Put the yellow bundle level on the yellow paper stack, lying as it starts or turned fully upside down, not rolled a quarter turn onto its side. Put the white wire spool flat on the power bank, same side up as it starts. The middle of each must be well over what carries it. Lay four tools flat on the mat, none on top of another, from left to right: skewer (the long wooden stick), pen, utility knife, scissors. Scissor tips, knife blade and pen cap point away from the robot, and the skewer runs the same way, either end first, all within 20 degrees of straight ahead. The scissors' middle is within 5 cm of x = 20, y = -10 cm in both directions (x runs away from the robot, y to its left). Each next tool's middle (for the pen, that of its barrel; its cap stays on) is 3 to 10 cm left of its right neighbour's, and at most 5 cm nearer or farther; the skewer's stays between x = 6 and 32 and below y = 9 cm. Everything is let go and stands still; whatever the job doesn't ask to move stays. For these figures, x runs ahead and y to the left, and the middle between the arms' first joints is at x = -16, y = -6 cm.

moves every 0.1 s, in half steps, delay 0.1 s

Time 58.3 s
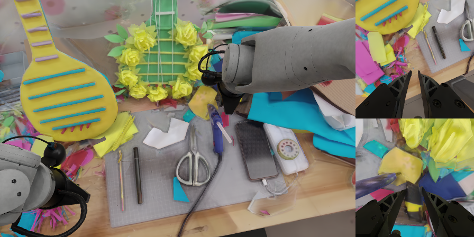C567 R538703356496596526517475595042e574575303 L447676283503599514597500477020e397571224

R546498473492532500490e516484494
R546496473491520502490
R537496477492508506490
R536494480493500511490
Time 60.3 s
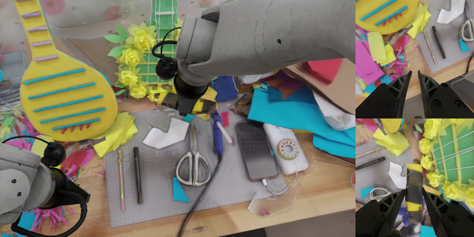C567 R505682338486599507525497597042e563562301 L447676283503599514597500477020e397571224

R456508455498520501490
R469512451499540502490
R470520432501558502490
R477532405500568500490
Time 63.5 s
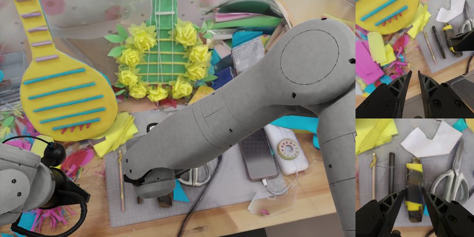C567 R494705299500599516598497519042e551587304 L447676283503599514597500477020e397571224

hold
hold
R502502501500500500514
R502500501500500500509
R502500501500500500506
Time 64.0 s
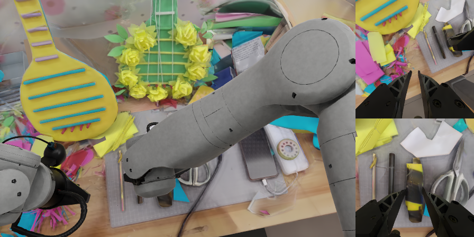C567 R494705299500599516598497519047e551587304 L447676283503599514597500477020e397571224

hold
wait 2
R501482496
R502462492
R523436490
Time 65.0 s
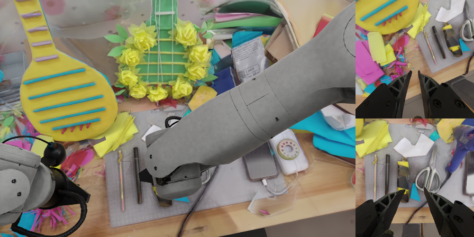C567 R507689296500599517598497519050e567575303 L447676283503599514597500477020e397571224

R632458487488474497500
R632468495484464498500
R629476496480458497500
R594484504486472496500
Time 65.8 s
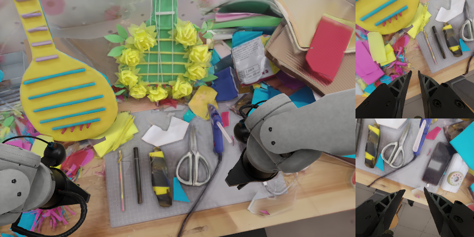C567 R544679293500600500585500552050e607565286 L447676283503599514597500477020e397571224

hold
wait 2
R510500517
R521502532
R535504573
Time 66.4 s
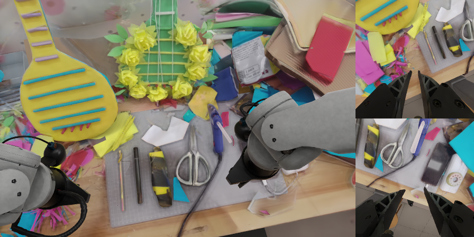C567 R546679295500600500585500553050e608566285 L447676283503599514597500477020e397571224

R547506605
R534510631508520502489
R516516636514536504489
R486526635517544506482
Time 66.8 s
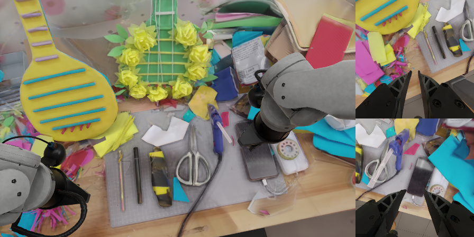C567 R553682320498600504591500542040e607569287 L447676283503599514597500477020e397571224

R466534630519548507487
R454552608512528503492
R449568592504510499500
R462560560e416530546
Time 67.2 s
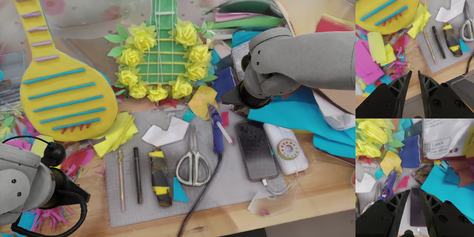C567 R545689342497599513598500521027e597573295 L447676283503599514597500477020e397571224

R476544535e437514527
R494522517
R499508504
hold
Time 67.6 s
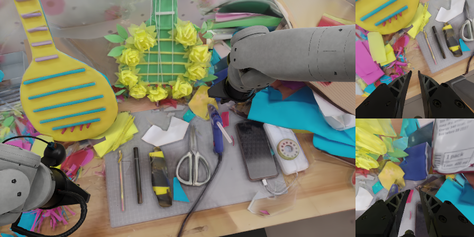C567 R540697348498599514598500520027e586577301 L447676283503599514597500477020e397571224

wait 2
R495512505502500501494
R490526508506500502494
R492530506506500502494
R493528504e469502508
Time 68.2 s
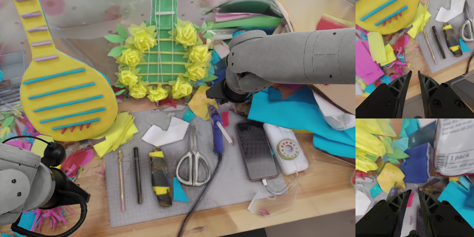C567 R539700349497599516598500520021e584579302 L447676283503599514597500477020e397571224

R497524505e465496509
R503522505
R506514510
R503506511
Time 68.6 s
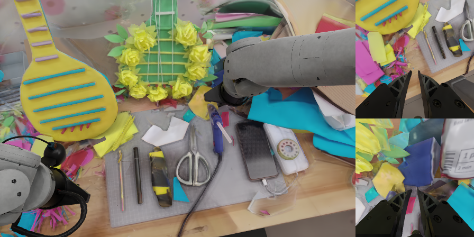C567 R539705350497599517598500519018e579580303 L447676283503599514597500477020e397571224

R504498517e481490503
R502496515e477488502
R508492518
R506490524
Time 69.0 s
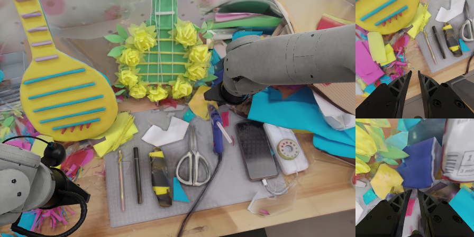C567 R539706351496599515598501520018e576579304 L447676283503599514597500477020e397571224

R507492522
R505492522
R505492522
R505492522
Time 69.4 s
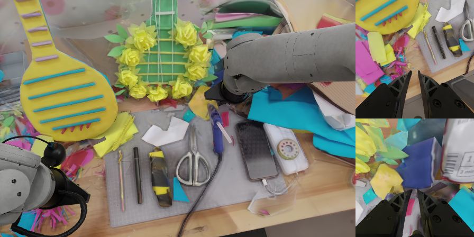C567 R539705351496599514598501520018e576579304 L447676283503599514597500477020e397571224

R505492522
R505492522
R505492522
R505492522
R505492522
R505492522
R505492522
R505492520
R505492522
R502496507
R500500494
R499498496
R499498498
R498498506
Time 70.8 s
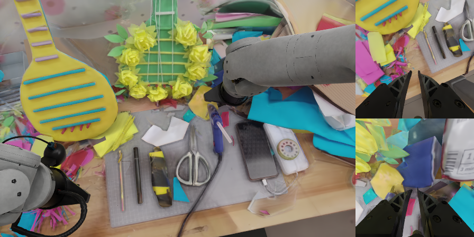C567 R539705351497599517598500520018e576579304 L447676283503599514597500477020e397571224

R497498510e485494502
R497500512e481494503
R500498515
R500498515
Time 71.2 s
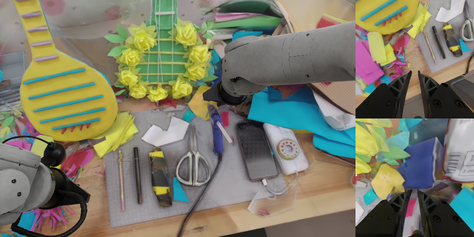C567 R538706351497599516598500520018e574578304 L447676283503599514597500477020e397571224

R500496515
R500496515
R501494513
R501494513
R501494513
R501494513
R501494513
R501494513
R501496513
R501496511
R501494511
R501494513
R503492503
R504490491
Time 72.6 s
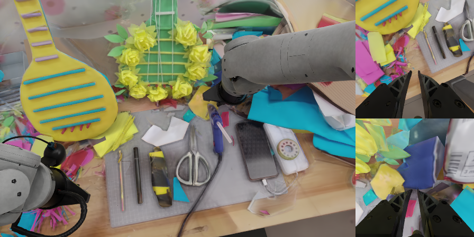C567 R538706351497599515598500520018e574578304 L447676283503599514597500477020e397571224

R505476495
R504468499
R502478509
R500492515
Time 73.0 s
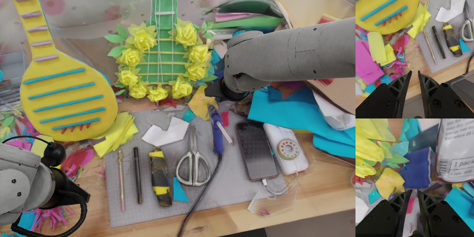C567 R539701353497598518598500519018e575575303 L447676283503599514597500477020e397571224

R497504510
R496512499
R496510491
R497506489
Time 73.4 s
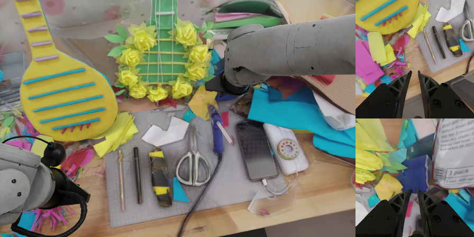C567 R539700356497598518598499519018e575575303 L447676283503599514597500477020e397571224

R497504489
R497504489
R497504489
R497504489
R498504493
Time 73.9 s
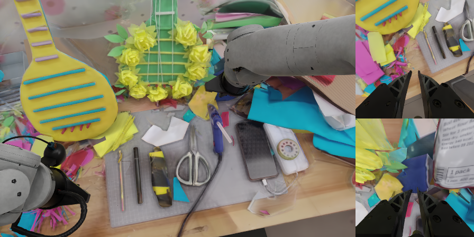C567 R539701355497598518598500519018e575576304 L447676283503599514597500477020e397571224

R499502496
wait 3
R501506498
R501514498
R500514500
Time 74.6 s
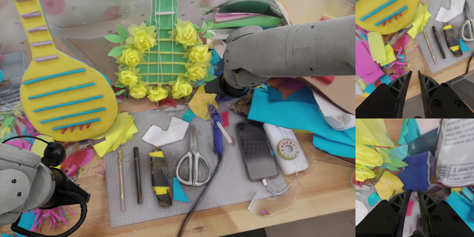C567 R539702354497599517598500520018e574576304 L447676283503599514597500477020e397571224

R499510502
R501508502
R501508502
R499506502
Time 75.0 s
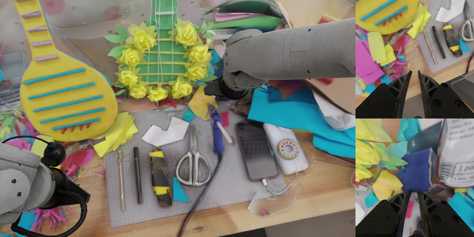C567 R539704354497599517598500520018e574578304 L447676283503599514597500477020e397571224

hold
hold
hold
hold
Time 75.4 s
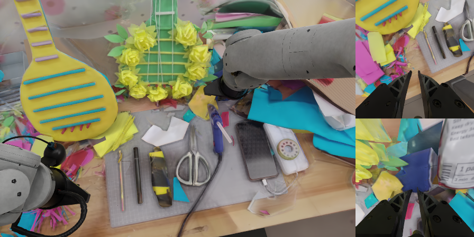C567 R538704354497599517598500520018e574578304 L447676283503599514597500477020e397571224

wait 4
R502506501
R502508501
R502510501
R504512499
R505512503
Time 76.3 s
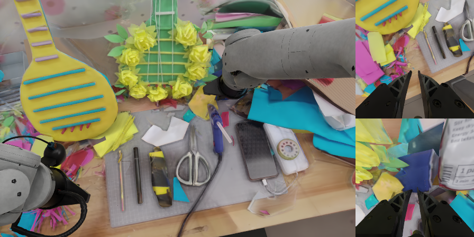C567 R538704355496598517598500520018e573578304 L447676283503599514597500477020e397571224

R508512508
R509512513
R513512514
R513514512
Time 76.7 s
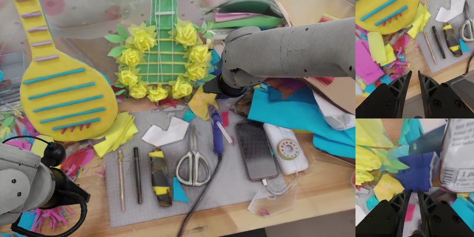C567 R537704356495599516598501520018e573579304 L447676283503599514597500477020e397571224

R514514510
R514514510
R514514510e489506501
R514514508
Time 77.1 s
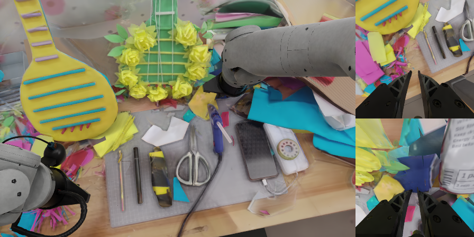C567 R537704356495599516598502520017e573579304 L447676283503599514597500477020e397571224

R514514508
R514514508
R514514508
R514514508
R514514508
R514514508
R514514508
R514514508
R510510509
R506506508
R507504512
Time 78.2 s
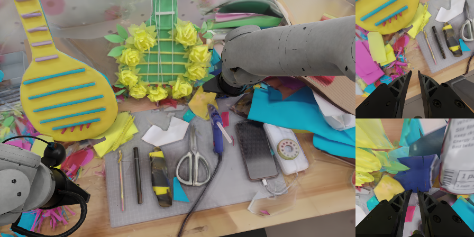C567 R537704356495599516598501520017e572578304 L447676283503599514597500477020e397571224

R509504515
R508504517
R510504517
R511506513
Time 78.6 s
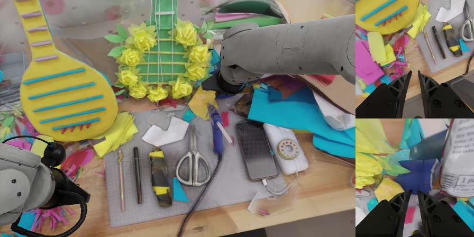C567 R537704358496599515598501520017e571579305 L447676283503599514597500477020e397571224

R512506509
R513506507
R513506507
R513506507
R513506507
R513506507
R513506507
R513506505
R513506505
R513506505
R513506505
R513506505
R509500504
R506492502
R505486495
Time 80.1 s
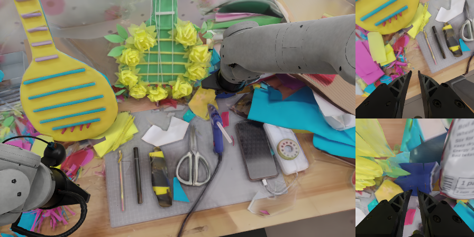C567 R537703358496599516598501520017e571579304 L447676283503599514597500477020e397571224

R506482491
R506490477
R509498465
R507502473
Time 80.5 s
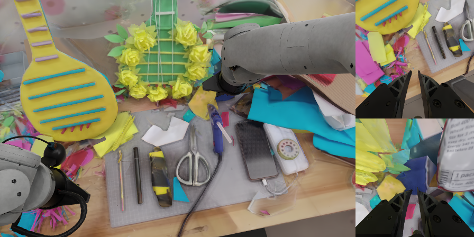C567 R537701355496598517598500520017e572576304 L447676283503599514597500477020e397571224

R504498493
R503496503
R503498503
R503498503
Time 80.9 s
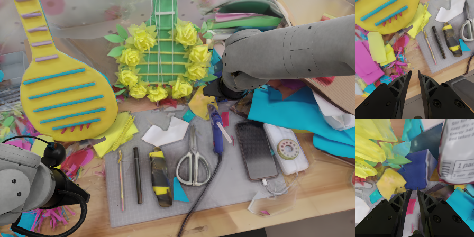C567 R538702353496599517598500520017e573575304 L447676283503599514597500477020e397571224

R503498503
hold
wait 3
R499490512500500500482
R498480524500500500482
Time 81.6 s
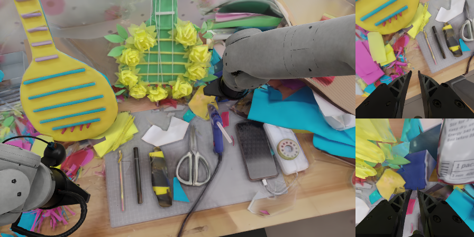C567 R538701353497599517598500520012e573575304 L447676283503599514597500477020e397571224

R491482541502500501494
R482492545
R482504539
R484510531
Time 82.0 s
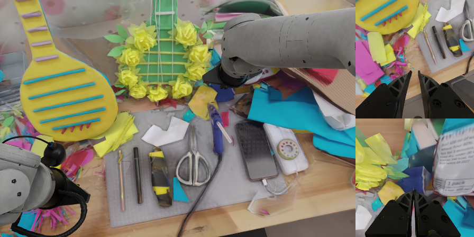C567 R537699361497598518598499520000e571576304 L447676283503599514597500477020e397571224

R490514516
R493518502
R495516497
R496512499
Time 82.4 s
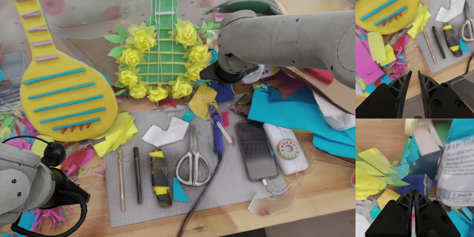C567 R536701364497598518598499519000e568580305 L447676283503599514597500477020e397571224

R497510497
R497512497
R497510495
R497510495
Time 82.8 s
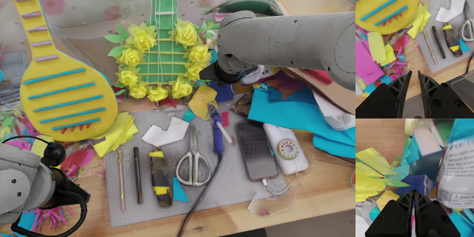C567 R536702364497598517598500519000e568581305 L447676283503599514597500477020e397571224

R497510495
R497510495
R497508495
R497508495
R497510495
R497510495
R497508495
R497508495
R497510495
R497510495
R497508495
R501508496
R507508498
R511508499
R515508498
R521508499
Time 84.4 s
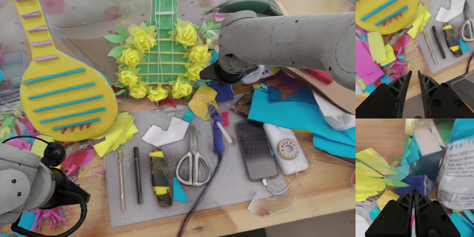C567 R536702364496598517598501520000e568581305 L447676283503599514597500477020e397571224

R525508500
R529506501
R532506502
R531508502
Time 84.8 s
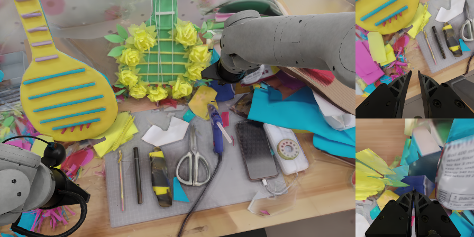C567 R536701365494598517598502520000e569580305 L447676283503599514597500477020e397571224

R525508500
R523508500
R523508500
R523508500
R523508500
R523508500
R523508500
R523508500
R523508500
R523508500
R523508500
R523508500
R527508501
R531506500
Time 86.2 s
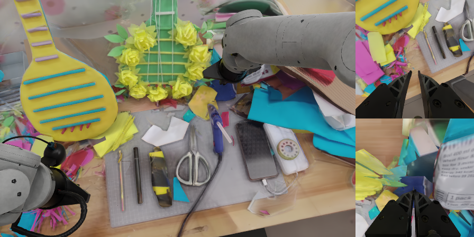C567 R537701365494598517598502520000e570580305 L447676283503599514597500477020e397571224

R535506501
R535506501
R531506500
R527508499
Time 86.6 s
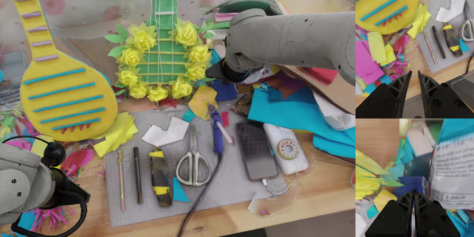C567 R539701365494598517598502520000e571580305 L447676283503599514597500477020e397571224

R521508497
R519508499
R519508499
R519508499
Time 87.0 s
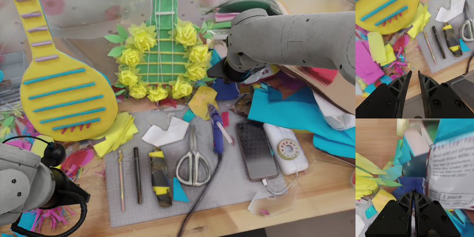C567 R540701365494598517598502520000e571580305 L447676283503599514597500477020e397571224

R517508498
R517508498
R517508498
R517508498
R517508496
R517508496
R517508498
R516508502
R514506508
R513506512
R512504516
R511502519
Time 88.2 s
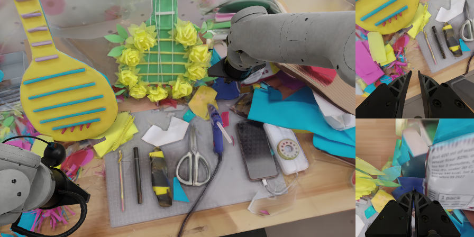C567 R540701366495599516598502520000e571580305 L447676283503599514597500477020e397571224

R509502523
R510504517
R511506513
R510508509
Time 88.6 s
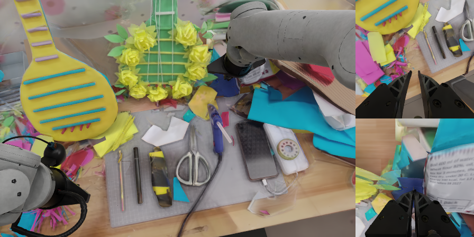C567 R540700368495599516598501520000e570581305 L447676283503599514597500477020e397571224

R511506507
R511506507
R511508507
R511506507
R511506507
R511506507
R511506507
R511508507
R511508507
R511508507
R509506513
R510504519
R509502523
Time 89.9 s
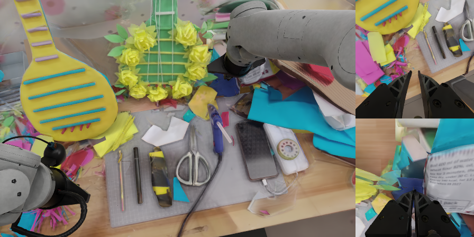C567 R540700368495599515598501520000e569582305 L447676283503599514597500477020e397571224

R508502525
R508502527
R508502527
R509504523
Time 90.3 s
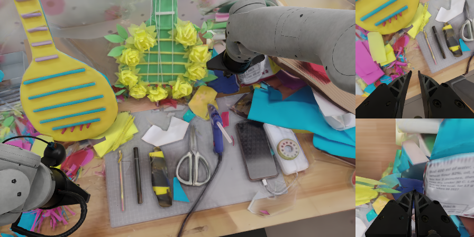C567 R540700370496599515598501520000e568582305 L447676283503599514597500477020e397571224

R509504521
R510504519
R510504519
R510504519
R510504517
R510504517
R510504517
R510504517
R510504517
R510504517
R510504517
R510504517
R506502516
R504500516
R504498516
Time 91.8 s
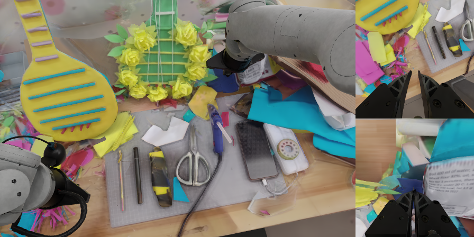C567 R540699370496599515598501520000e568583305 L447676283503599514597500477020e397571224

R503496513
R503494511
R501492511
R502492509
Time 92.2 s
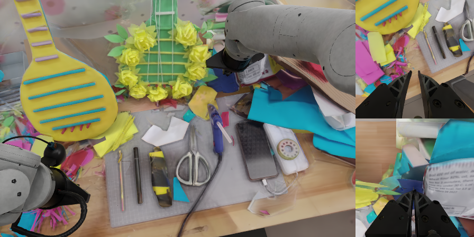C567 R540699371496599516598500520000e568583305 L447676283503599514597500477020e397571224

R499492502
R497488497
R495484495
R493476486
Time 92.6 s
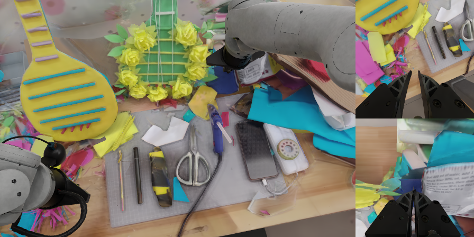C567 R540697372497598517598500520000e568581305 L447676283503599514597500477020e397571224

R491468477
R492478483
R496492493
R497500497
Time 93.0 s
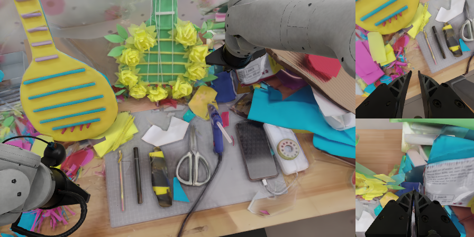C567 R539692369497598517598500520000e570576304 L447676283503599514597500477020e397571224

R498500499
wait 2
R494508500503492503500
R489516501507482504500
R486528498509474504500
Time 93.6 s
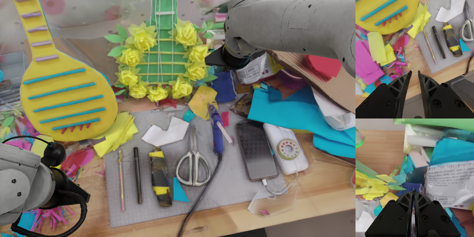C567 R538693370495598520597500524000e570576304 L447676283503599514597500477020e397571224

R484536498514468504500
R491532494508480502500
R498528491
R501520498e479506503
